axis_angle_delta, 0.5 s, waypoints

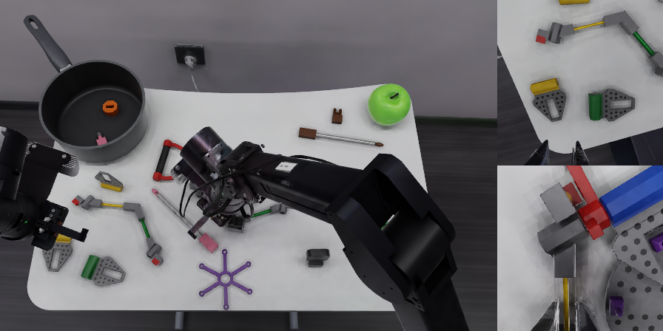R 320 22 17, 14 15 -98, 75 -67 0, 12. L 241 271 153, 21 -6 -98, -33 -94 -1, 15. Camera 19 -13 841, 42 -2 -91, 0 -100 2

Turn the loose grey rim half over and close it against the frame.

right position: 0.1 0.1 1.8; rotation: 0.99 0.08 -0.13 2.4; gripper: 1.3
left position: 0.3 0.0 -0.3; rotation: 0.63 0.03 0.78 2.9; gripper: 3.2
